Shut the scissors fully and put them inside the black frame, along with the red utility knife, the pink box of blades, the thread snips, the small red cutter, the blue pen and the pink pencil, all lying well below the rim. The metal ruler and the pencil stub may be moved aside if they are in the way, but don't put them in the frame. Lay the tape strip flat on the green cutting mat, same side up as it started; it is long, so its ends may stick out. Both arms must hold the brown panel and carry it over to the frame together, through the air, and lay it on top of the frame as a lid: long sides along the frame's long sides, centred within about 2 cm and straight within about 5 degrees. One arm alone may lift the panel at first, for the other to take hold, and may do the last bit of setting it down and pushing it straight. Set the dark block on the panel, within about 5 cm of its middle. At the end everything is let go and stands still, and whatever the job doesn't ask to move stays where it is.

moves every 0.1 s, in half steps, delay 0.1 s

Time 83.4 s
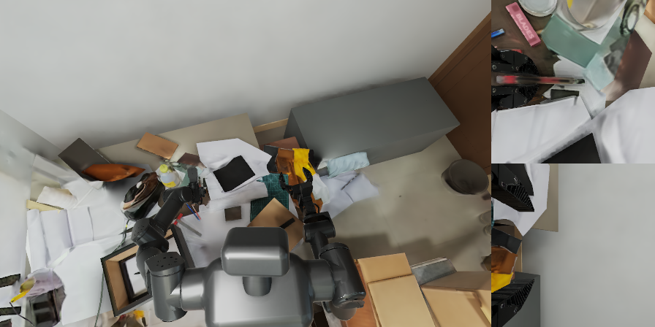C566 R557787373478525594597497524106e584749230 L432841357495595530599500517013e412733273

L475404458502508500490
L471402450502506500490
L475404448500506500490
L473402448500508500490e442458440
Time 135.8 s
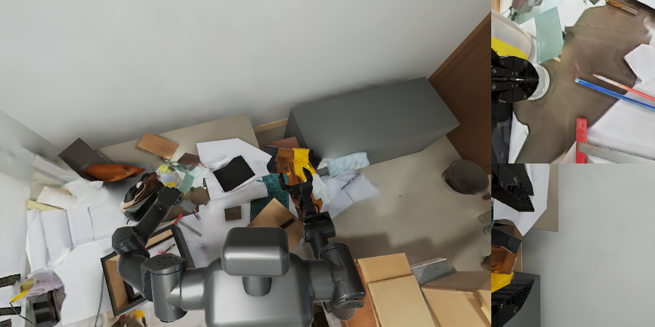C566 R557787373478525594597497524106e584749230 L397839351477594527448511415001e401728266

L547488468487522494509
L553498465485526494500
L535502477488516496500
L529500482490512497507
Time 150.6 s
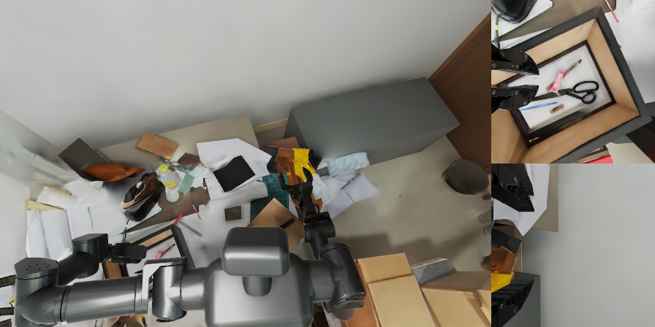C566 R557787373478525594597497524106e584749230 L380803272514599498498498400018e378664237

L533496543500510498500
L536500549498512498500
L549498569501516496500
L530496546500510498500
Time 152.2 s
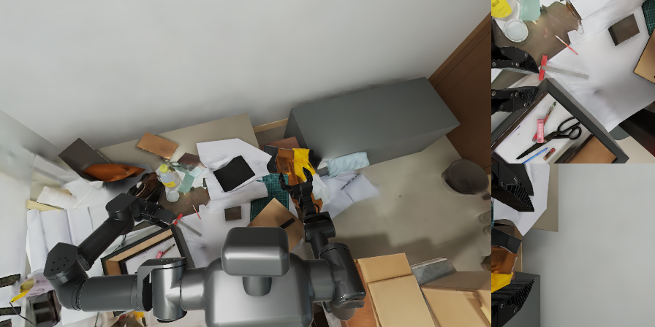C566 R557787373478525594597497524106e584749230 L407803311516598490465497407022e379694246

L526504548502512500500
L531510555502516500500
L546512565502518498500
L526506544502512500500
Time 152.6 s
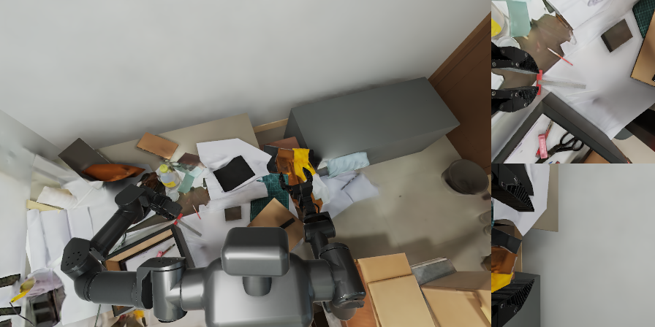C566 R557787373478525594597497524106e584749230 L413805321515598490455498411022e383706252

L523520537504514501500e527548528
L523536541503522505500e537558537
L536542547504524503500
L527548542506524503500
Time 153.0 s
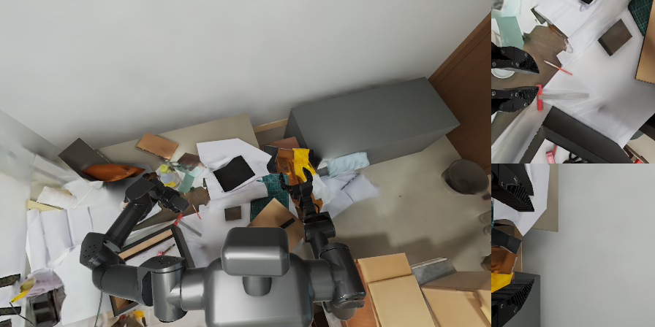C566 R557787373478525594597497524106e584749230 L418811329512599491443499418022e390716260

L518560533507526505500
L515558520505524505500
L514558516505522507500
L508560517507522507500
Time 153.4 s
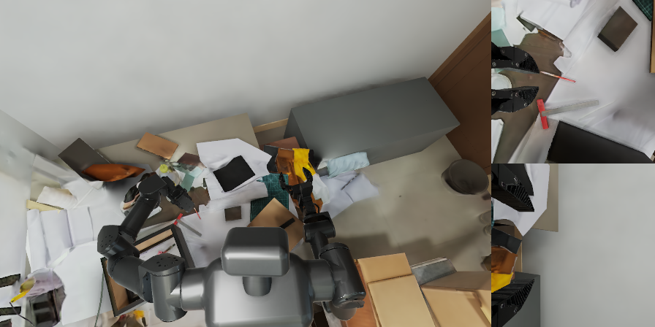C566 R557787373478525594597497524106e584749230 L421823335507600494430501429022e397722267

L511558512505522507500
L503534505501514504500
L505528505502512502500
L501530508504512503500
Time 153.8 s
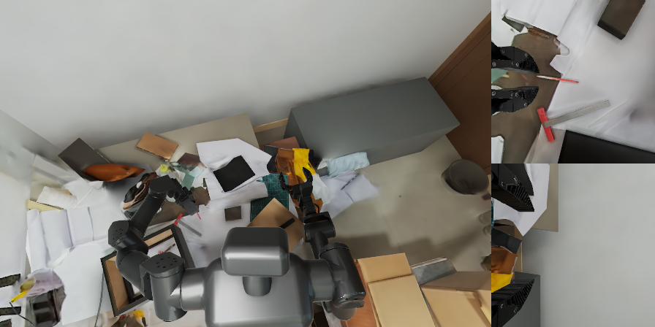C566 R557787373478525594597497524106e584749230 L423831337503600497422501437022e402725272

L505530505504510503500
L501522504501508504500
L502518502502508502500
L504514503502506500500
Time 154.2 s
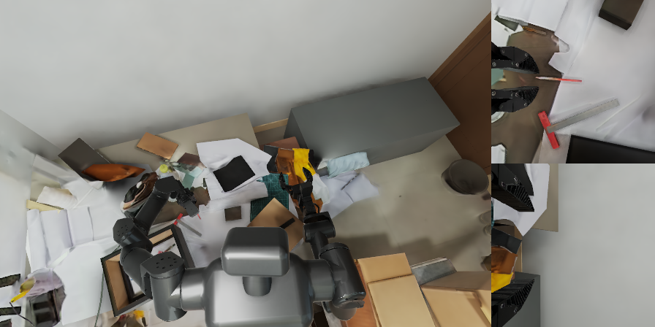C566 R557787373478525594597497524106e584749230 L424837338502600499418501442022e405727274

L500512500502506502500
L502512502
L502510502500504502500
L500510502500504502500
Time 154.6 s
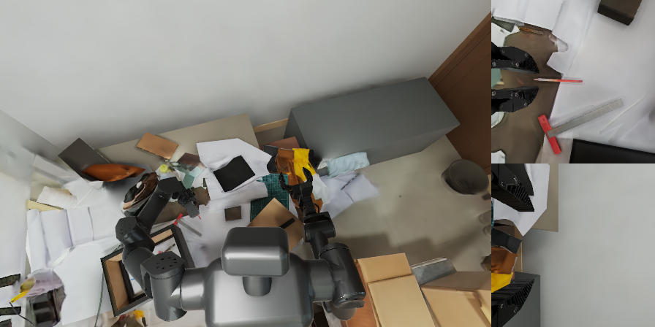C566 R557787373478525594597497524106e584749230 L424839339500600500417500445022e406727275

L502508502
L502506500500504500500
hold
hold
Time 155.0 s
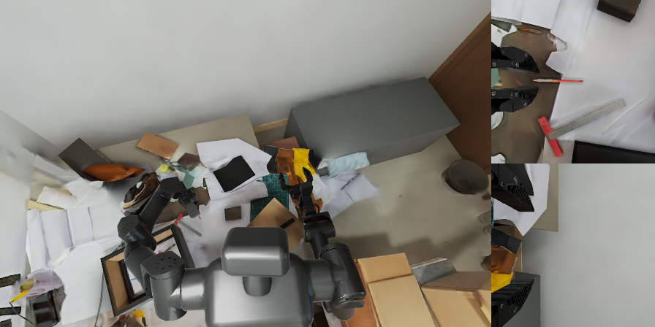C566 R557787373478525594597497524106e584749230 L424840339500600500416500446022e407728277

hold
hold
L500504500
L500508500
L500510498
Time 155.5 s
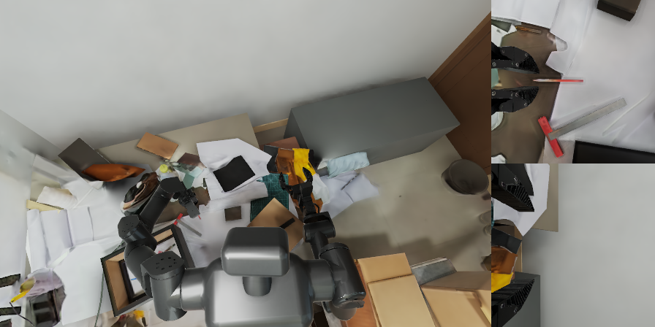C566 R557787373478525594597497524106e584749230 L424841339500600500416500446022e408728277

L500508498
L500508500
L500510502
L500510500
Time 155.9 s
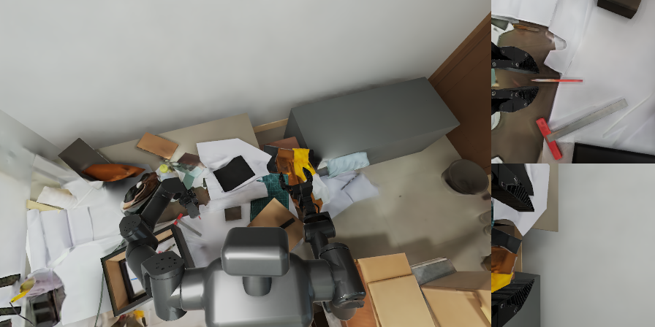C566 R557787373478525594597497524106e584749230 L424843339500600500416500446022e409728278

L500508500
L500508500
L500508500
L500510498
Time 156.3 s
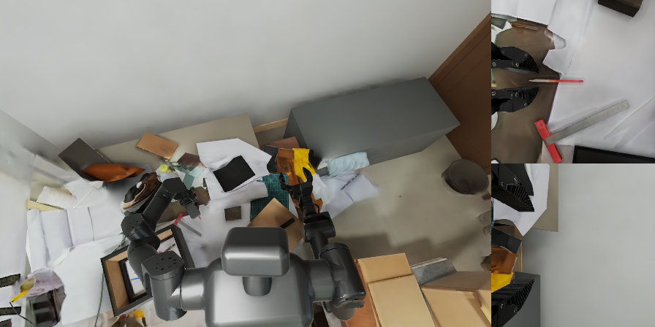C566 R557787373478525594597497524106e584749230 L424844339500600500416500446022e410729279

L500506500
L500506500
L498508500
L498510498
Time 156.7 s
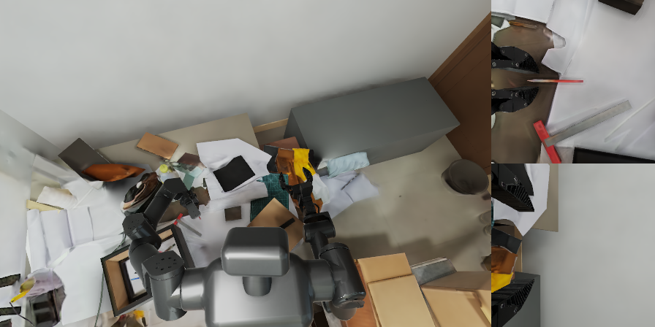C566 R557787373478525594597497524106e584749230 L424846339500600500416500446022e411729279

L500510500
L500506500500500500478
L500502500500500500478
L498502498500500502485
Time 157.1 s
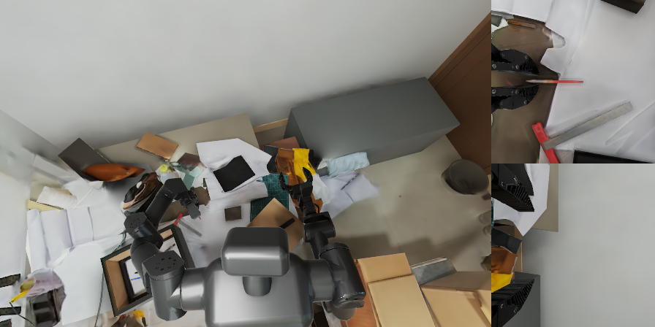C566 R557787373478525594597497524106e584749230 L424847339501600500415500447003e412729280

hold
hold
hold
hold
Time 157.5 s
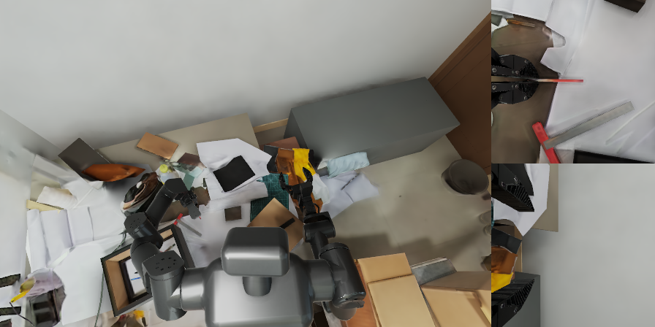C566 R557787373478525594597497524106e584749230 L424847339500600500416500446003e410729279

hold
L495470491498500498498
L492438485495500495498
L483408479491498493498
L484396472487498490498
L476394467487496490498
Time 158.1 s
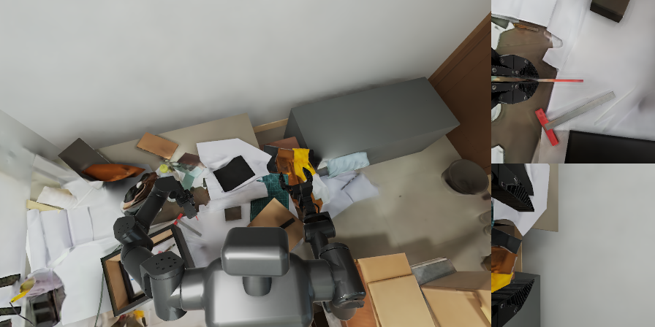C566 R557787373478525594597497524106e584749230 L422831333505600492416500446003e402724274

L474396466487496490498
L470402454489494490498
L465408447489492490498
L462434440491492495498
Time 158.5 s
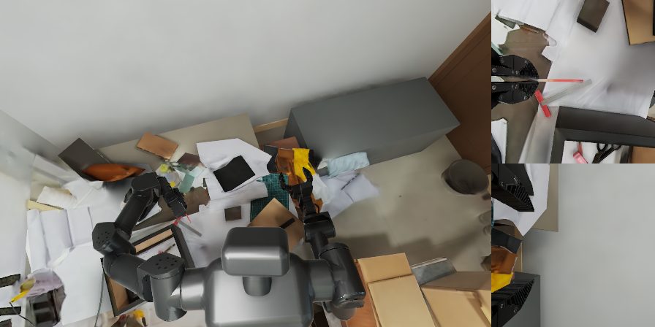C566 R557787373478525594597497524106e584749230 L417812323513598483419500442003e391715266

L465456445496492497498
L468466441496492497498
L481476465498494498498e482480467
L479486465498492500498e484478466
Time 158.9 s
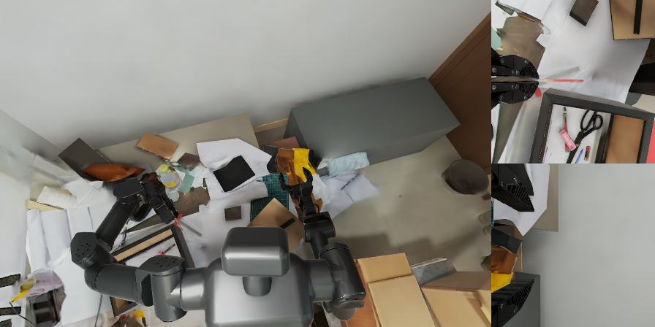C566 R557787373478525594597497524106e584749230 L410804313515597481422500437003e384706256

L474490450498490498498
L460488436498488500498
L475492460500494500498
L477496459500494500498
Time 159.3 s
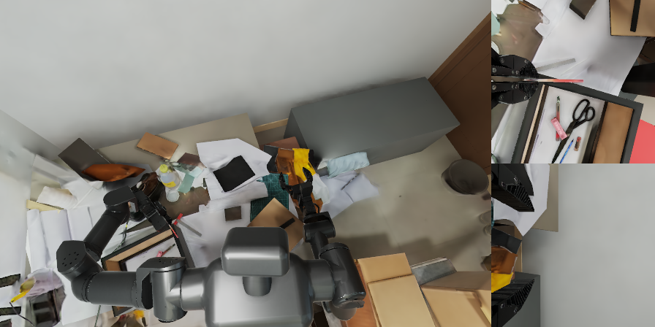C566 R557787373478525594597497524106e584749230 L405803303517597481426499432003e380699249

L474498450500490498498
L459498434498488502498
L476500454498492502498
L478500455500492502498
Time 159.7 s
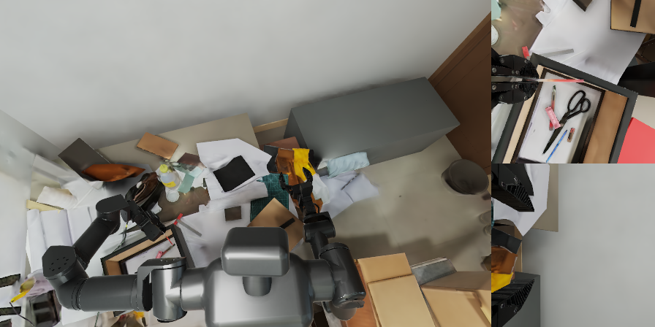C566 R557787373478525594597497524106e584749230 L399803293518597482431499428003e378689244

L475498446502490498498
L459498430498488502498
L474500454498492502498
L478500455498492500498
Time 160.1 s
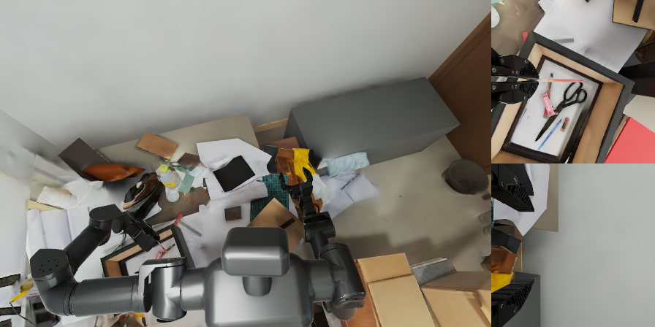C566 R557787373478525594597497524106e584749230 L394803283519597484437500423003e377679241

L473498446500490498498
L459498432498488502498
L474500454498492502498
L476500454498492502498
